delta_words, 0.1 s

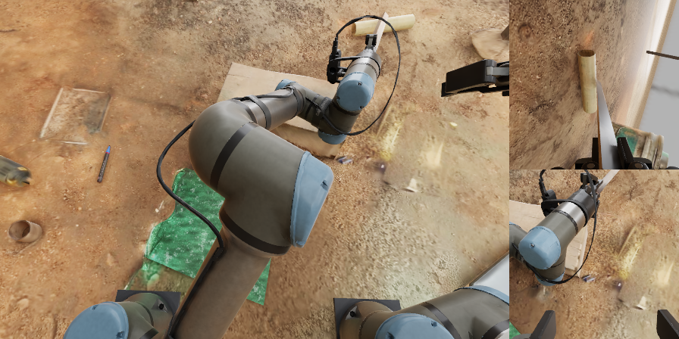R 331 334 285, 0 88 48, 100 0 0, 88. L 335 592 659, 39 36 85, -8 -90 43, 17. Camera 834, -2 91 42, 100 2 0

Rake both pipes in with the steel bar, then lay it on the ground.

L right 2 up 5 near 16 tipaway 0 close 16
